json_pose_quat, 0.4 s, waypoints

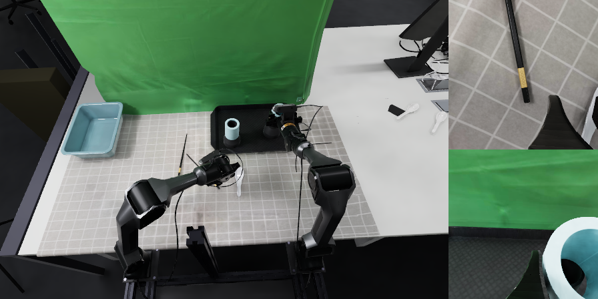R 524 -260 186, 94 6 -34, 6 -100 0, 63. L 291 -13 77, 33 0 -94, 46 -87 16, 30. Camera -146 -21 950, 55 0 -84, -4 -100 -2
{"right": {"position": [0.524, -0.260, 0.186], "rotation": [0.017, -0.818, -0.025, -0.575], "gripper": 0.063}, "left": {"position": [0.291, -0.013, 0.077], "rotation": [0.041, 0.954, 0.249, 0.162], "gripper": 0.030}}

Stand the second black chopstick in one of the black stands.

{"right": {"rotation": [0.017, -0.818, -0.025, -0.574], "gripper": 0.022}, "left": {"position": [0.272, 0.006, 0.080], "rotation": [-0.019, 0.924, 0.338, 0.176]}}
